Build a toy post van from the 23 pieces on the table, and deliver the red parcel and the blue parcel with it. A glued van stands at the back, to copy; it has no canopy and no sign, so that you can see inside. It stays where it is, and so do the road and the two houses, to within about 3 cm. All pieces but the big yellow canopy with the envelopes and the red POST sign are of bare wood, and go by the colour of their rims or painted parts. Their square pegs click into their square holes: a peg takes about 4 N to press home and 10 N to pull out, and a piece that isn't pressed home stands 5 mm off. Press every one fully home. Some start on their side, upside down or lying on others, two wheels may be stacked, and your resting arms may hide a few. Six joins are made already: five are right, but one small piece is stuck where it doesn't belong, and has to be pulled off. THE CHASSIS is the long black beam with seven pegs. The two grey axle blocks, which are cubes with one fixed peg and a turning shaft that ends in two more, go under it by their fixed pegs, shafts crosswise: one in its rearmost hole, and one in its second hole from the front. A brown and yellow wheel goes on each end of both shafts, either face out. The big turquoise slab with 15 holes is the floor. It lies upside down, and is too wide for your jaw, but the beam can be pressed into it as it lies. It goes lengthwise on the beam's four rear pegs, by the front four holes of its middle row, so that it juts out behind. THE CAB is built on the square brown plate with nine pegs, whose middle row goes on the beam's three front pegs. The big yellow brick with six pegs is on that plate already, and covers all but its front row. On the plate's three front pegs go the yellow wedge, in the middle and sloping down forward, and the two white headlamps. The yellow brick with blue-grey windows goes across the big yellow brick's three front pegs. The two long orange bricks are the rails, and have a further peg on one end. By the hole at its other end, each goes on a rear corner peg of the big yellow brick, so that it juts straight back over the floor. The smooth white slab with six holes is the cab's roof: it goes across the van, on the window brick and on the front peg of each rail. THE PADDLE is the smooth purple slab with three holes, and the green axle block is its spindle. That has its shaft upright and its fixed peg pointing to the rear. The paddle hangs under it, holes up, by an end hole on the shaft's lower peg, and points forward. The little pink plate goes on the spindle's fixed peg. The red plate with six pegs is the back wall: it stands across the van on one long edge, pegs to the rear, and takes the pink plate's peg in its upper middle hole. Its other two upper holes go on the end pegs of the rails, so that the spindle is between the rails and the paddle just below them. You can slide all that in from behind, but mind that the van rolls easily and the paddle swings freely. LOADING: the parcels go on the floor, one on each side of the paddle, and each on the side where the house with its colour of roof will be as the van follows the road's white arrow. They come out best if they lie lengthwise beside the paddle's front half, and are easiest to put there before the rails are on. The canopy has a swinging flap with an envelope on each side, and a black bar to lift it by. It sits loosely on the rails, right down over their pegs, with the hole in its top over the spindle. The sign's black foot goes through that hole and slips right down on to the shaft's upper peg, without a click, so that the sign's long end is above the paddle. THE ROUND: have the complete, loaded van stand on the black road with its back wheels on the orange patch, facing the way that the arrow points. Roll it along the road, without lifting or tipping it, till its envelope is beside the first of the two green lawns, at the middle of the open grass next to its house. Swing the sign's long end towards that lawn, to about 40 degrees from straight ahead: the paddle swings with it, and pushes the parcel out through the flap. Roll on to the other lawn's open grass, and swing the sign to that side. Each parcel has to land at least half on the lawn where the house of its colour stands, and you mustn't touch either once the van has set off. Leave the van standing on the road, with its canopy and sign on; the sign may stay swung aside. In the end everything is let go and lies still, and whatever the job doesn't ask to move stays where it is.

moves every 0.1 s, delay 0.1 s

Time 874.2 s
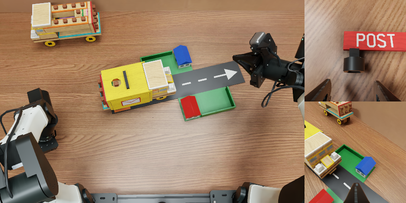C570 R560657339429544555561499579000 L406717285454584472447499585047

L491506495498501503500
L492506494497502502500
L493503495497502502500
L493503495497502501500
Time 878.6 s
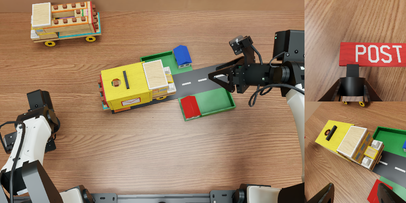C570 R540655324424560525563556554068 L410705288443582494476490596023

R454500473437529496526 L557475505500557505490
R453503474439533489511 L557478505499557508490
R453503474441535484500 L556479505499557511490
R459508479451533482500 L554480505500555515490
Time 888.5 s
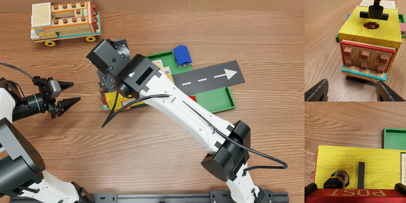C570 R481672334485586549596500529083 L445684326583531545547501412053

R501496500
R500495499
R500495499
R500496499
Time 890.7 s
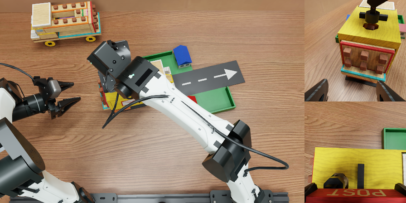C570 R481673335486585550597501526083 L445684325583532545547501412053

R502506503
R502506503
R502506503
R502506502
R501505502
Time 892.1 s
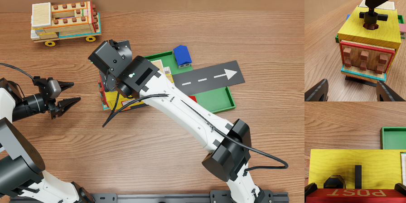C570 R481675336487586550597501524083 L445684325583532545547501412053

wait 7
R498499498
R496500496
R495500495
R497501496
R497501497
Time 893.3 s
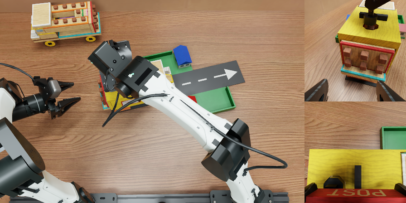C570 R481675336487586550597501523083 L445684325583532545547501412053

R497501497
R497501497
R497502497
R498501497
R499502498
hold
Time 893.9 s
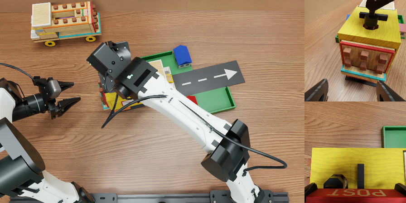C570 R481675335487586550597501524083 L445684325583532545547501412053

hold
hold
hold
hold
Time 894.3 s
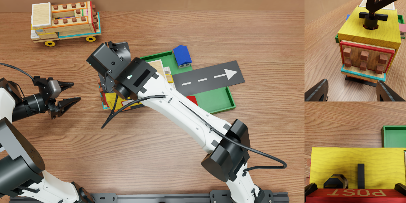C570 R481676335487586550597501523083 L445684325583532545547501412053

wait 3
R500498500
R501498500
R503498501
R503498501
R504496501
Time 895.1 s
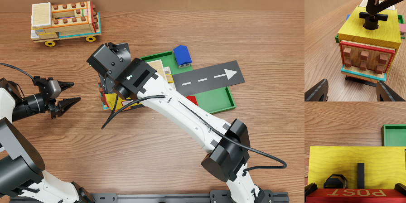C570 R481677335488586549597500523083 L445684325583532545547501412053

R503495500
R502494500
R502493500
R502493499
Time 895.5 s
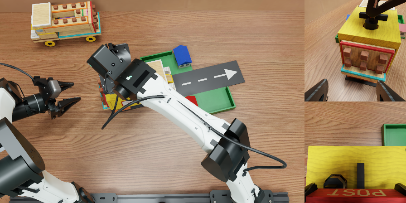C570 R481677335488586549597500523083 L445684325583532545547501412053

R502493499
R502493499
R502494499
R501495499
R501497500
hold
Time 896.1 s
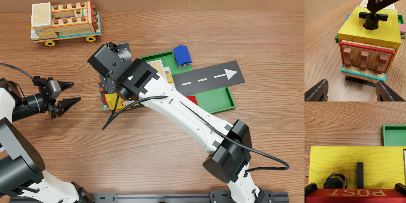C570 R481675335487586550597501523083 L445684325583532545547501412053

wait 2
R500501501
hold
R500501502
R500502502
R499501502
R499502502
R499502501
R499501501
R499502501
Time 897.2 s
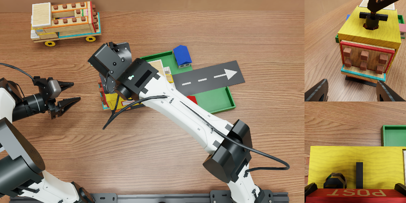C570 R481675335487586550597501524083 L445684325583532545547501412053

R499501502
R499501502
R499501501
R499501501
R499501501
R499501501
R499501501
hold
R498501501
R498502501
R498503502
R498505501
R498505501
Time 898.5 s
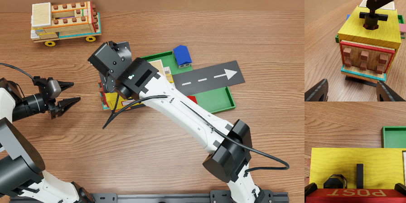C570 R481675335486585550597501524083 L445684325583532545547501412053

R499503500
R499503500
R499502500
R499502500
R499502500
R499502500
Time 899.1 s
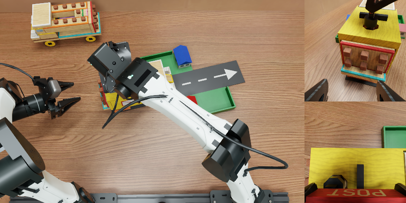C570 R481676335487586550597501524083 L445684325583532545547501412053

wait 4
R500500500
R501501499
R501502499500499500490
R502503498
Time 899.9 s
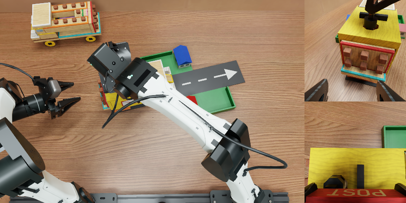C570 R480676336486585550597501524083 L445684325583532545547501412053

R503504497
R504506496498499498490
R504505496
R504504497
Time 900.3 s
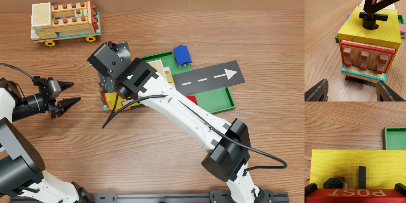C570 R480676336486585550597502525083 L445684325583532545547501412053

R504504497
R504504497
R504504497
R504504497
R504504497
R504503498
R504503498
R504503498
R503503498
R501503498
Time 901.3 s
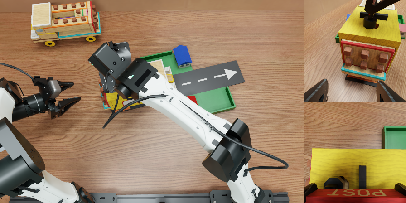C570 R481676336486586550597501524083 L445684325583532545547501412053

R500503498
R499502498
R499502498
R499502499
R499502499
R499502499
R499502499
R499502499
R500502499
R500502499
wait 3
R500500500
R500498500
R501498499
R501498499
R502498499
R503498500
R502498499
R502498499
R502498499
R502498499
R502498499
R502498499
R499496501
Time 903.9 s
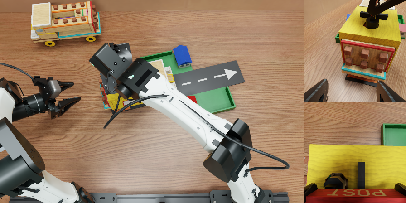C570 R482677335487587549597500525083 L445684325583532545547501412053

R499495502
R499495502
R498495501
R498495501
R499495501
R499495501
R499496501
R499497501
R499499502
R499501501
R499502502
R499504502
R500505501
R500504501
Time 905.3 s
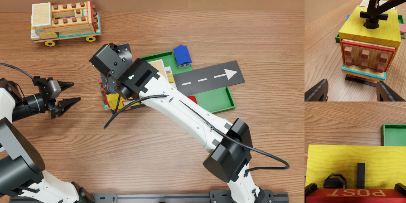C570 R482678335487586549597500525083 L445684325583532545547501412053

hold
hold
hold
hold
hold
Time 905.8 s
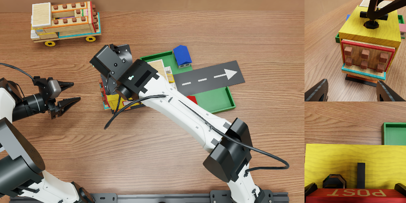C570 R482679335487587548597500525083 L445684325583532545547501412053

R500497501
R500497501
R500497501
R500497501
R500497501
R500497501
R500497501
R500497501501501501514
R500497501501501501510
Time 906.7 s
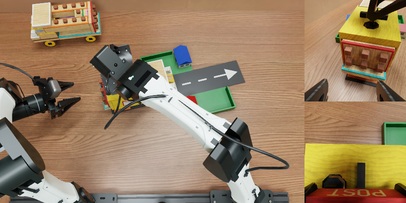C570 R482679335487587548597500525084 L445684325583532545547501412053

R500497500501501500509
R500498501
hold
hold
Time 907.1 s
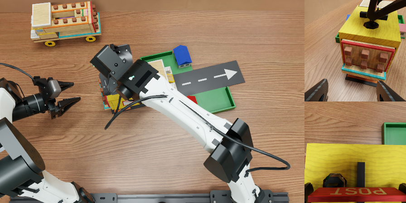C570 R482679335487586549597500525092 L445684325583532545547501412053

hold
hold
hold
hold
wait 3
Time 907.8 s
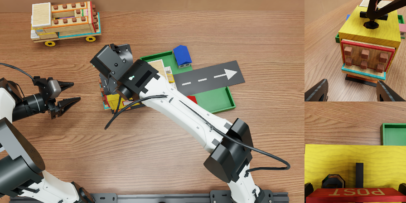C570 R482679335488586549597500524092 L445684325583532545547501412053

R499500500500500501460
R499501500499500500460
R499502500499499500460
R499502500499499500460
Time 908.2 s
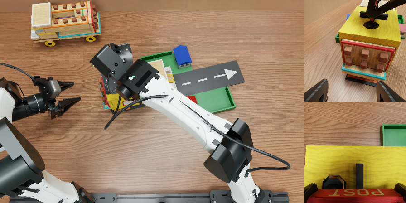C570 R482678335487586550597500524083 L445684325583532545547501412053

R499504499499499500460
R499503499
R499504499
R499504499
R499503499
R499503499
R499504499
R499503499
R500503499
R500503500
R500503500
R500503500
R501503500
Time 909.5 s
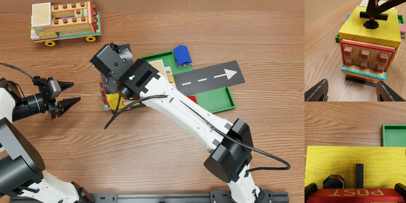C570 R482678335487586549597501525083 L445684325583532545547501412053

R501503500
R502503500
R505503501
R509503502
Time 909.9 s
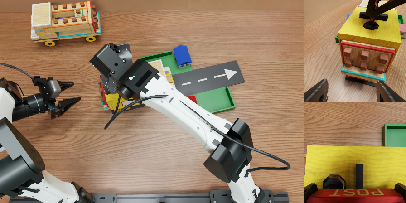C570 R481678335486586549597502525083 L445684325583532545547501412053

R517502503
R524501505
R537501508
R546501510500501497490
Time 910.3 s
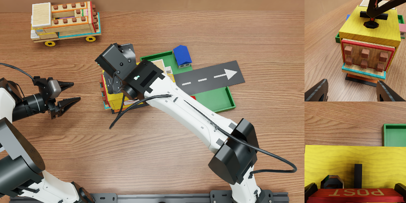C570 R485679336484586549597504525083 L445684325583532545547501412053

R551500511500501496490
R551500511500501496490
R540500508501500496490
R534500507501499497490
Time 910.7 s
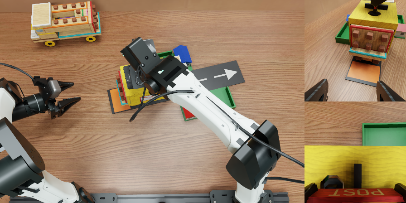C570 R500679340486586549597503523083 L445684325583532545547501412053

R529500505
R528501505
R525500504
R522500503
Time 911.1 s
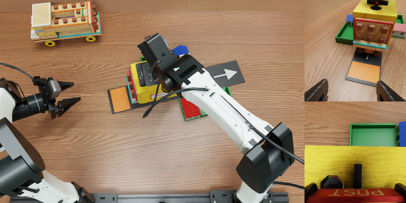C570 R507679342485586549597503525083 L445684325583532545547501412053

R519500502
R517500502
R516500502
R515500501
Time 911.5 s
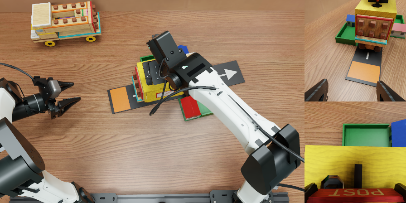C570 R511679343485586549597503525083 L445684325583532545547501412053

R515501501
R516501502500501497490
R515500501500501497490
R512500500
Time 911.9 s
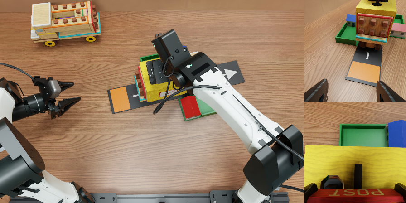C570 R513679343484586549597503526083 L445684325583532545547501412053

R511500500500502497490
R510500500500502497490
R510500500500502497490
R510500500500502497490
R509500500501502498490
